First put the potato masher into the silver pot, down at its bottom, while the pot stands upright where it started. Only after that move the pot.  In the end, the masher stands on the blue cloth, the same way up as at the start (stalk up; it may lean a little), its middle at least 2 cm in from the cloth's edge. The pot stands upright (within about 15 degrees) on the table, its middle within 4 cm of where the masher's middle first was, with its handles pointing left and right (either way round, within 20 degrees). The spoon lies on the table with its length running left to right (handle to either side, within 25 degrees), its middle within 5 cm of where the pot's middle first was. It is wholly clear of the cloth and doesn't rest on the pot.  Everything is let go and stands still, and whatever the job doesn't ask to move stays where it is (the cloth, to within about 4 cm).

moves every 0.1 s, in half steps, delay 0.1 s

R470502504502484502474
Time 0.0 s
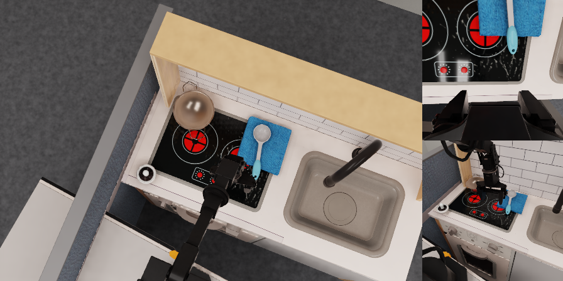C578 R515796290509599491406511531056

R439504509504470504474
R447504506502476504486
R445502508504476504500
R433504509506472504500
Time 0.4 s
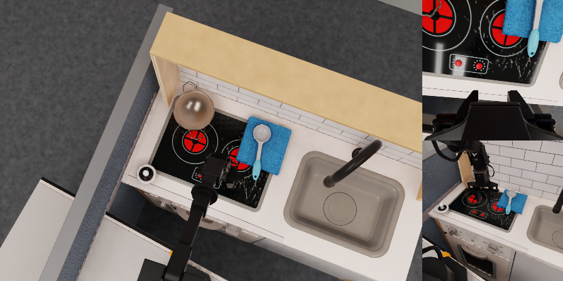C578 R506797291509599491402510514031

R437504509506476504500
R435504507504474504500
R429506508504472504500
R433506507504474504500
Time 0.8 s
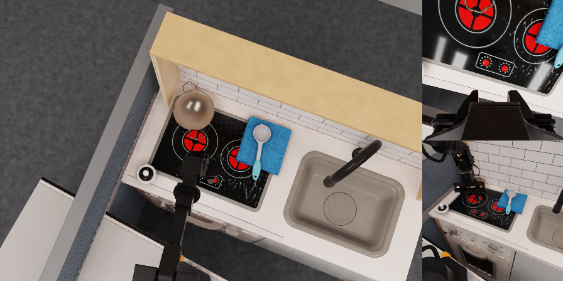C578 R494799293508600494400508495031

R431508507504472506500
R427510506504470506500
R433510505504474504500
R433510505504472506500
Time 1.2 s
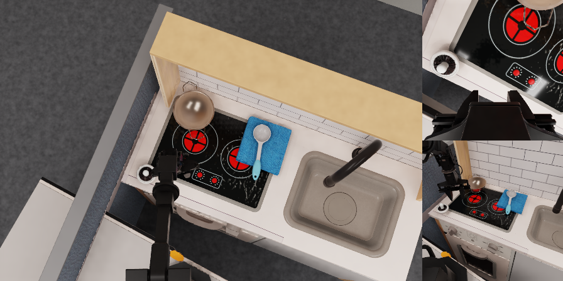C578 R480800295506600498404505474031

R433510507504470506500
R443510506502476504500
R453510506502478504500
R459510505504480506500
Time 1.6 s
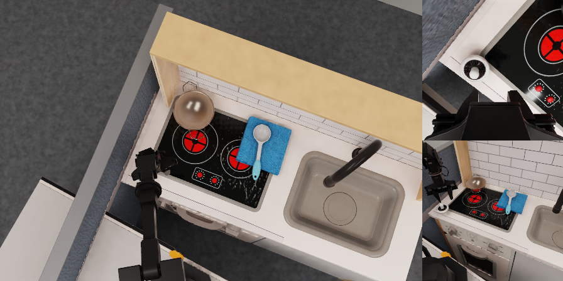C578 R470802296504600499410503457031

R463508505504482506500
R469506506502486504500
R474506504502490504500
R484502503502494504500
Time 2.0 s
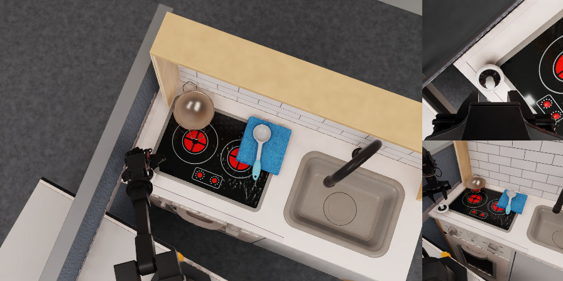C578 R465804296503600499414502449031

R492504499
R496510496
R496514494
R497516492
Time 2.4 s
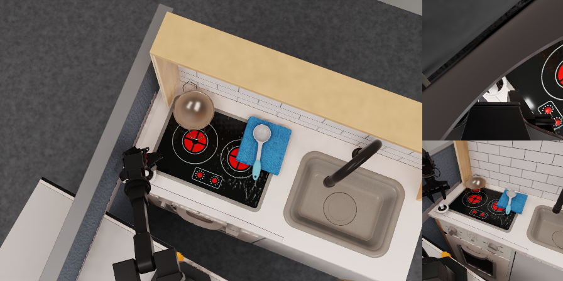C578 R465805297502600501415502448031

R497512492
R497508492
R498504496
R498502496
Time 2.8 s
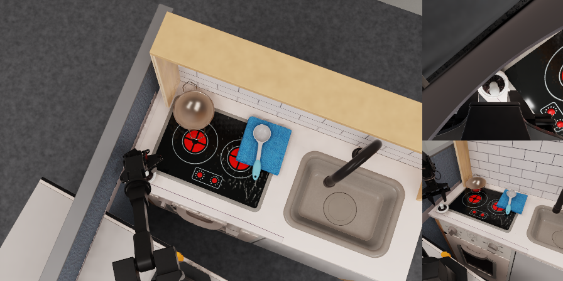C578 R465806296502600501415502447031

R496502496
R496502496
hold
hold
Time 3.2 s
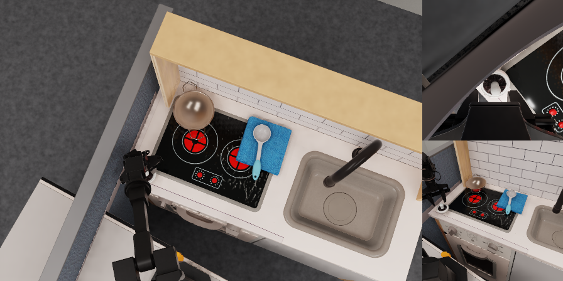C578 R465806296501600501415501448031

hold
hold
R506512504
R511524507
R512530505
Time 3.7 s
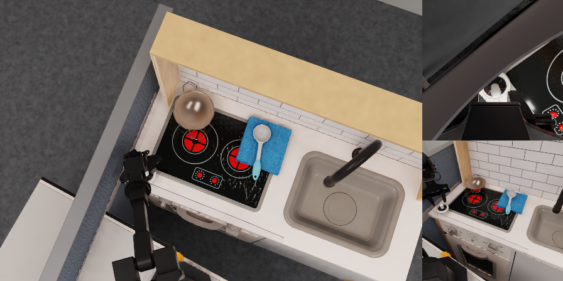C578 R464808297501600502416502446031

R506530502
R506518500498502498470
R506508498498502498470
R506502500500502500484
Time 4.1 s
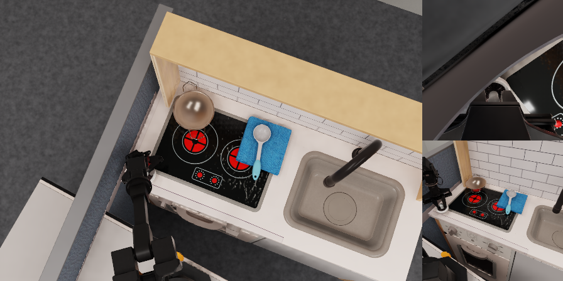C578 R465812297501600501416501446011

R504502500500500500490
R504502500500502500490
R504502500500502500490
R500478502
R498454504
R496436504
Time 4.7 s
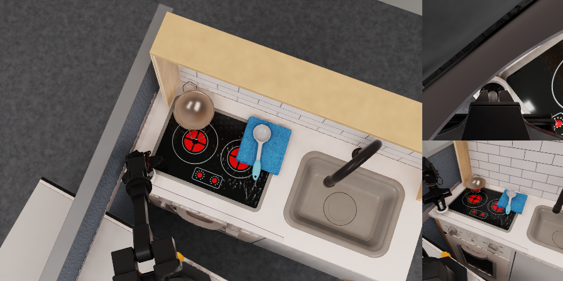C578 R465808296501600499416500446011

R493424508
R495450508
R499476508
R500490504
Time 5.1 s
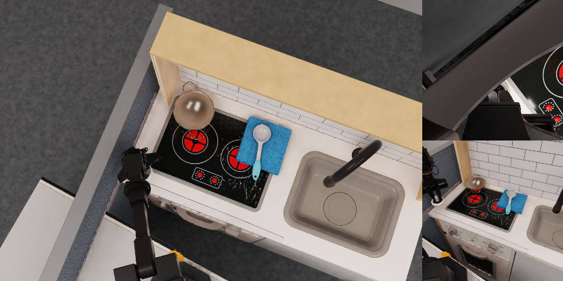C578 R464801296500600500416500446011

R500492504
R500492504
R500492504
R502494504
R500496502
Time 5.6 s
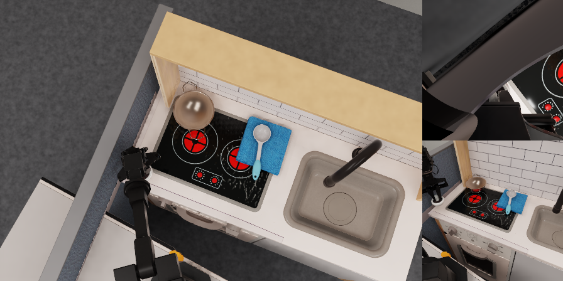C578 R464801297500600500415500447011

hold
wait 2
R516490521500504500490
R535480545500508500490
R533488539500508500490
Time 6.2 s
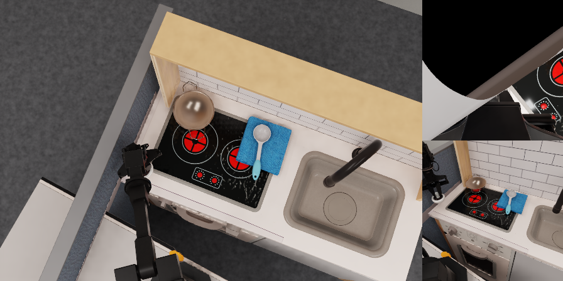C578 R467796302500600502413501451011

R535500539498508500490
R538504549498508500490
R537504543498508500490
R539510543496506500490
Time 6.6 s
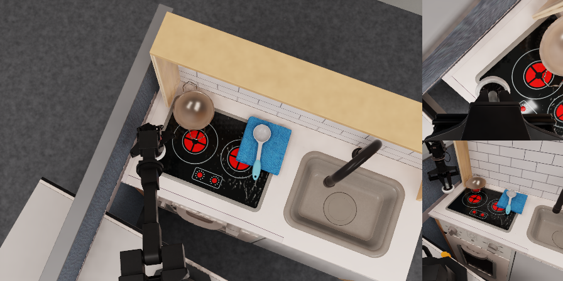C578 R473796310500600502410501456011

R542512551498506500490
R541516545498508500490
R541520543498508500490
R542524551498508500490
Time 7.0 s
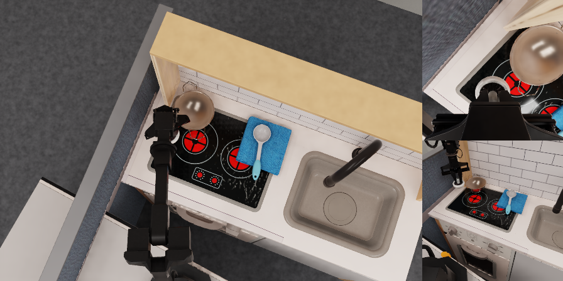C578 R480796320500600503408501461011

R537524543496506500490
R535532539496506500490
R533536537498506500490
R530536530496506500490
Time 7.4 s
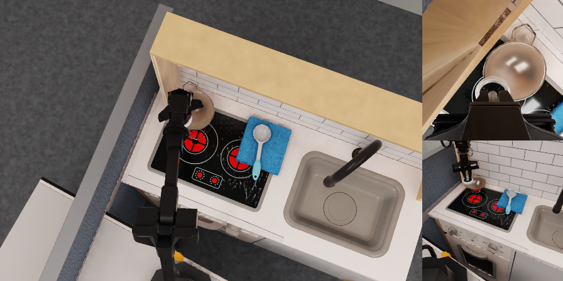C578 R487801329500600503406501466011

R521526518
R513526513498504500490
R509530511498506500490
R509530509
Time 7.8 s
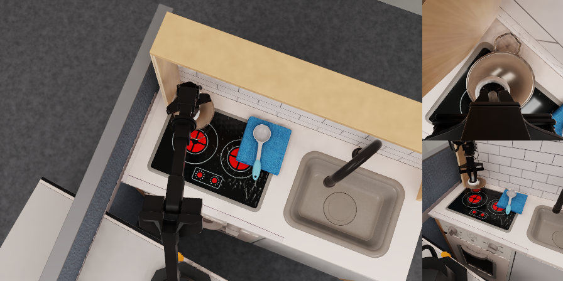C578 R490804332500600501405501469011

R510526507498504500490
R509522509
R506516506
R504518502500506500490
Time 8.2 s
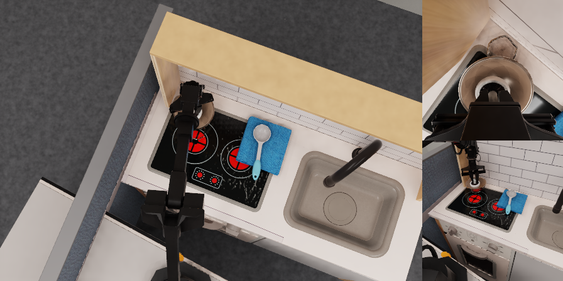C578 R491807333500600500405500470011

R504520502500508500490
R502524502500508502490
R502520500
R502514500500502500518
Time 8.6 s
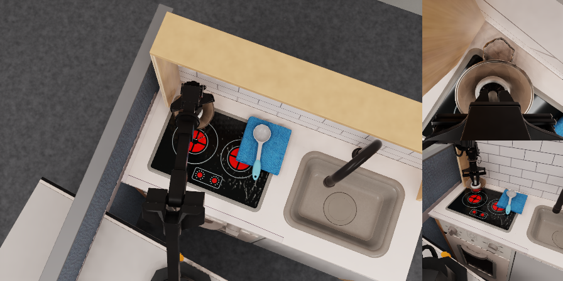C578 R492809334500600501403501475011

R502510500500502500518
R500510498498500502514
R500510498
R500510500
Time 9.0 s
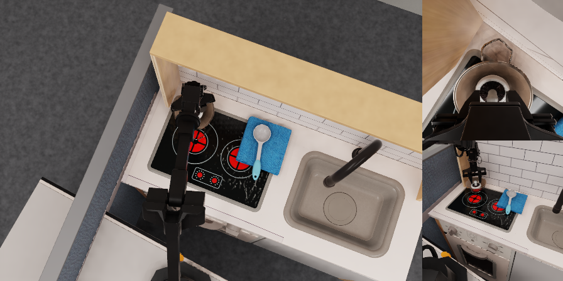C578 R492810334500600501403501475028

R500508498
R500504500
hold
hold
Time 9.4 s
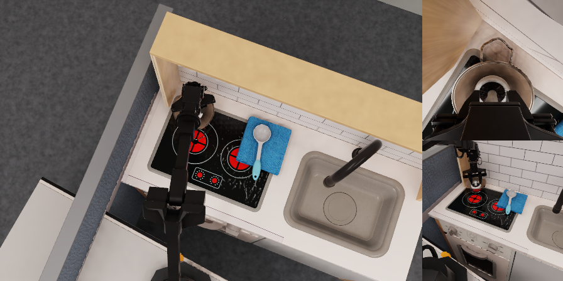C578 R492811334499600501403500476028

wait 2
R500486498499512510500
R500470498501524518500
R512464497502532522500
R522464496502532524500
R529472490502530524500
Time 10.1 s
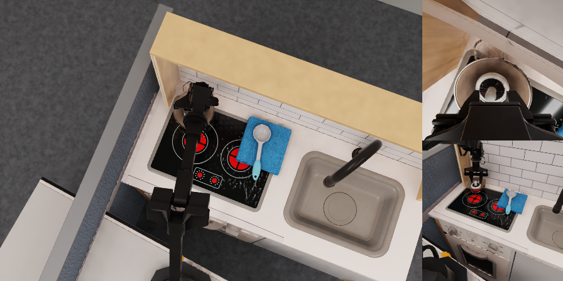C578 R493807334486599502401486493028

R535480489502530522500
R535488485500530524500
R535492485500530524500
R523496488499518514500
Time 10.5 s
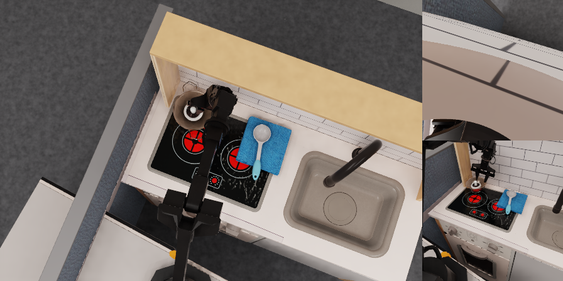C578 R500805332471595508405470512028

R519498489499516512500
R515498491501520516500
R515500491501518514500
R513498493499512508500
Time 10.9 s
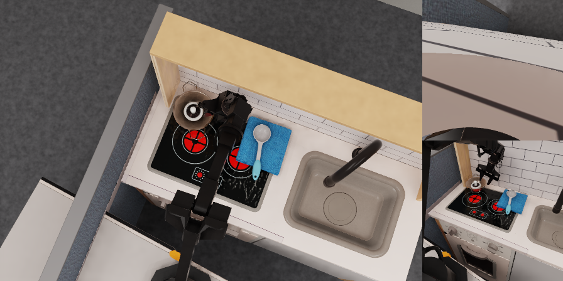C578 R503805330463592511411462523028

R502502498500506504500
R492506499
R490510499
R488512499
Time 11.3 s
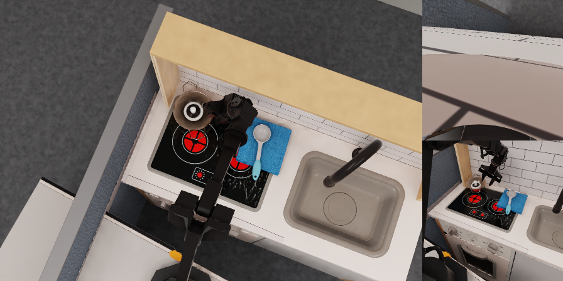C578 R504806330463592513412461525028

R488508499
R492504497
R492502497
R492500497
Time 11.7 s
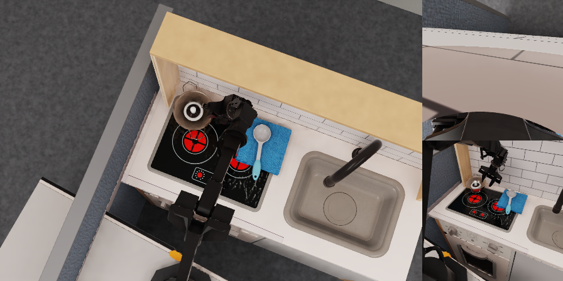C578 R504807330463592513412461526028

R492500499
R492502499
R494500500
hold
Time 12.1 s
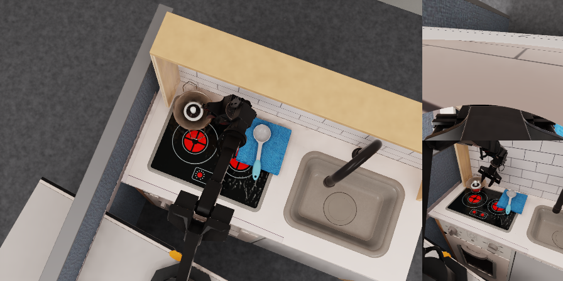C578 R504807330462592513412460526028

hold
hold
R496514498500504500500
R492524497500508500500
R490526499498508500500
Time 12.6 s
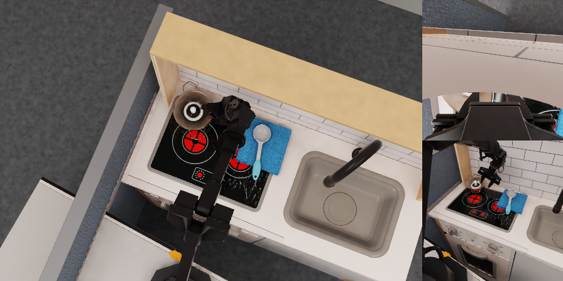C578 R503809330463592515413460528028

R488526501498508502500
R494518500498506502472
R498508498498502500472
R500502498500502500486
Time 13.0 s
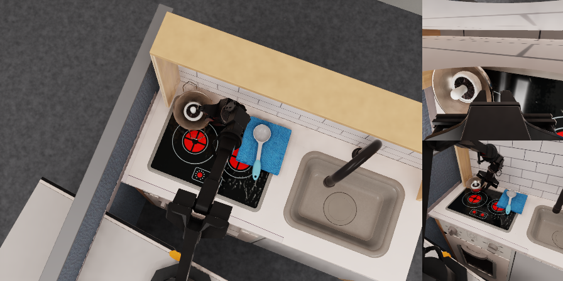C578 R501812330463591516414460531006

R500502498500500500495
R500502498498500500495
R500502498498500500495
R500492500
R500480502
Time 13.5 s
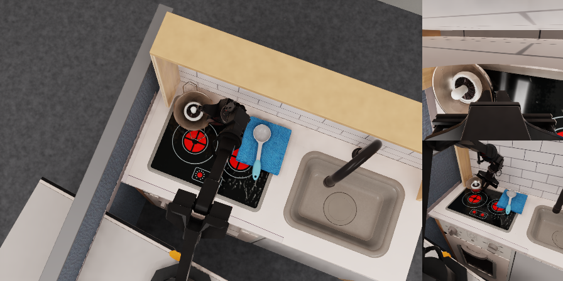C578 R501812330463591516414459532006

R500470504
R502468504
R504472506
R504480506
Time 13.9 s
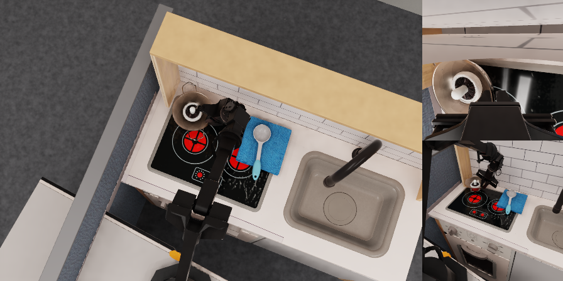C578 R501810330462591514415459533006

R504488504
R502488504
R502488504
R504488504
R500492502
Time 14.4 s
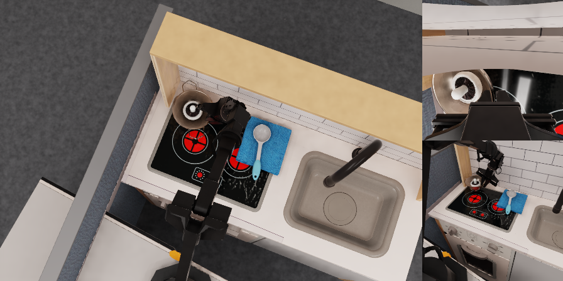C578 R501809330462591515415459533006

R500494502
hold
hold
hold
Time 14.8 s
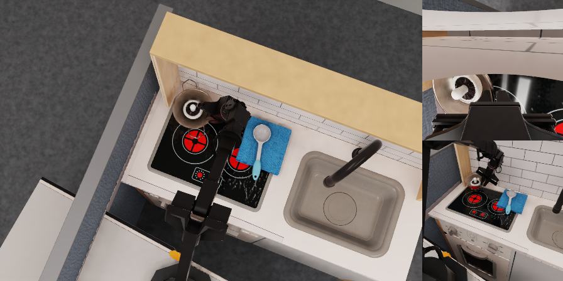C578 R501808330462591515414459531006

hold
R496498480502486500495
R487500457502470500495
R480500444500464500495
R476502442500464500496
R473502440500462500496
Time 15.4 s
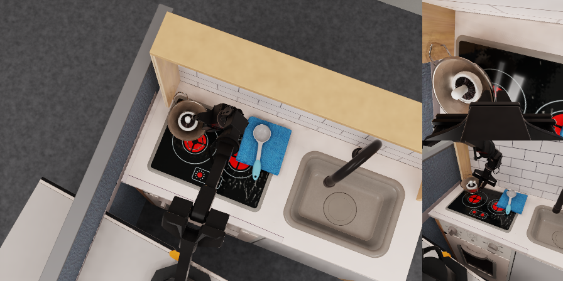C578 R497807320460591507409459509006

R467504439500462500496
R461506441500462500496
R461506441500462500496
R458506445500464500496
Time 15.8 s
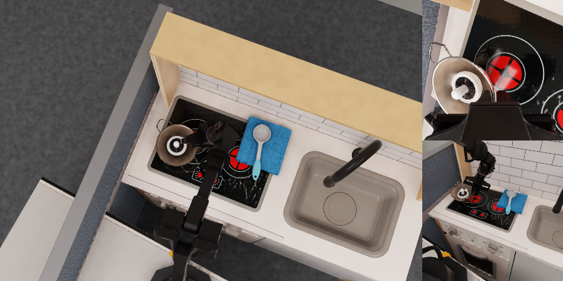C578 R491808310459591498410459487006

R462506453500466500496
R474506470500476500496
R478508474500478500496
R476508474500474500496
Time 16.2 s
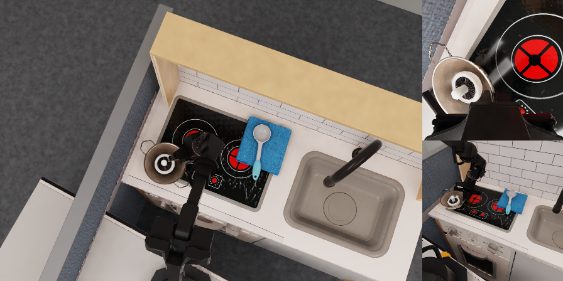C578 R485808303461591490414460470006

R476508474500476500496
R485506483500486500496
R489508487500484500496
R489510487500480500496
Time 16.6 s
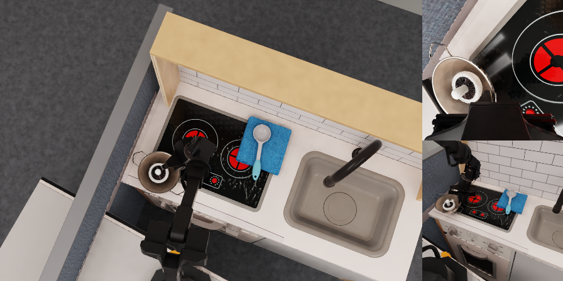C578 R482809300462592486418460459006

R487512485500480500496
R487512485498482500496
R491512487498488502496
R497516492498494502496
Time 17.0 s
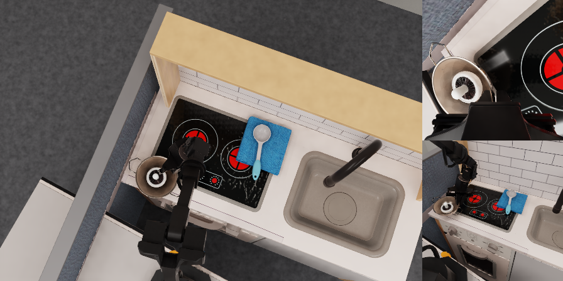C578 R480809299464592483423461449006

R498520494
R498518494
R499514492498500502520
R498510494498498500520
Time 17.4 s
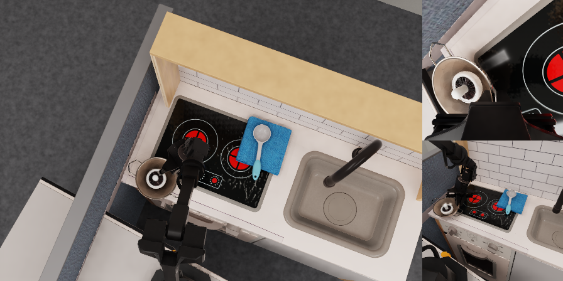C578 R480811299464592482424461449010

R498508494498498500514
R498508494
R498508496
R498508494
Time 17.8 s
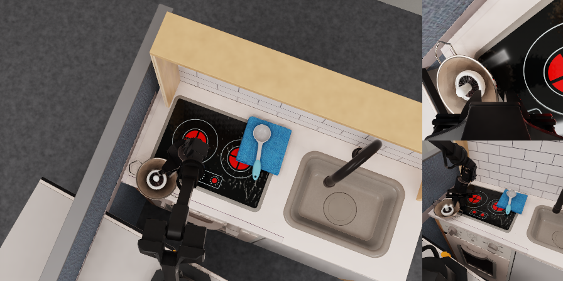C578 R480811298464592482424461449024

R498506496
hold
hold
hold
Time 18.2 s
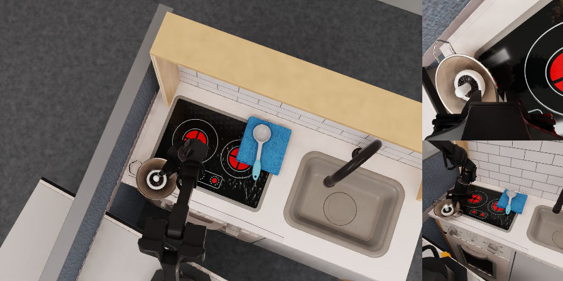C578 R480812298465592482424460449024

hold
R510476507
R519452512
R545454518503514492500
R568466523505528484500
R557478516503524488500
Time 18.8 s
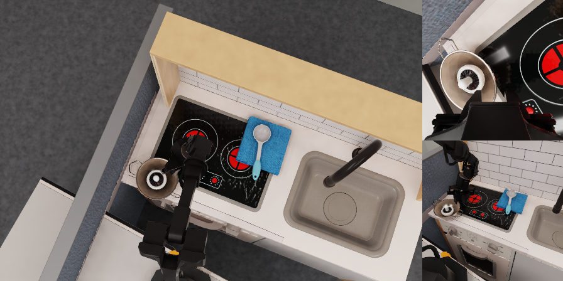C578 R486806300467593483420463454024

R557486516503524488500
R569488519503530484500
R559490515505524488500
R561492515505524486500
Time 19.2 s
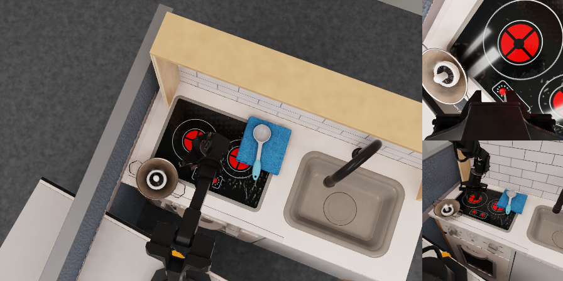C578 R497805302473596489410471467024

R571492520503530482500
R559492517503524488500
R561498515503524488500
R573500516503530484500
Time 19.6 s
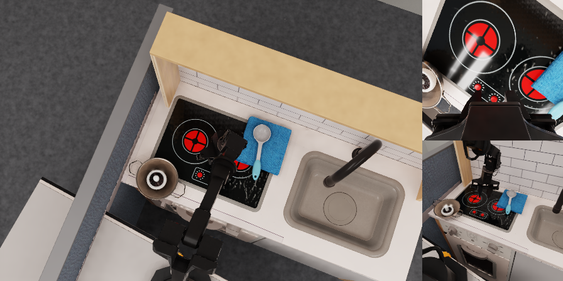C578 R507804305481598494404480480024

R559498513503524486500
R561500513503524486500
R565500515503528484500
R555502510501524488500
